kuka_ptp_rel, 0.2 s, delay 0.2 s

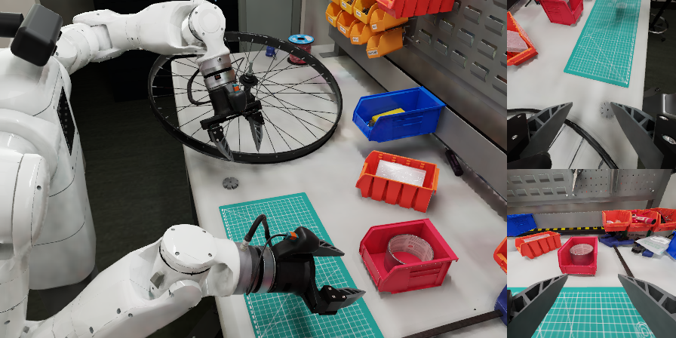R joints -105 -79 99 -137 16 50 -1, 482 -241 72, 94 3 -34, 2 -100 -2, 79. L joints 30 -18 -40 -118 -31 55 -63, 390 140 84, 19 -46 -86, -96 -28 -7, 63. Camera 215 -670 653, 19 78 -60, 97 -24 0

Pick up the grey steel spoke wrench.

L: PTP_REL {A1 -7.65, A2 -0.35, A3 7.50, A4 1.17, A5 2.43, A6 -2.59, A7 -5.22}
L: GRIP(59.5)
